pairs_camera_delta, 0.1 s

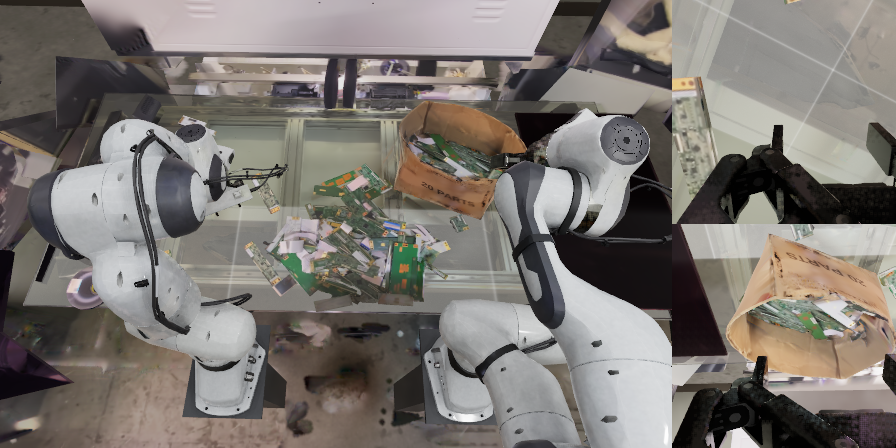R 399 -129 890, 1 -4 100, -100 -2 1, 88. L -326 -48 1209, 0 47 88, -89 40 -21, 66. Camera 1129, 0 -46 -89

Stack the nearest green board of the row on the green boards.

L: position x=-45 y=+38 z=-21 rotation rx=+0.1 ry=+0.7 rz=+1.2 grip=+1
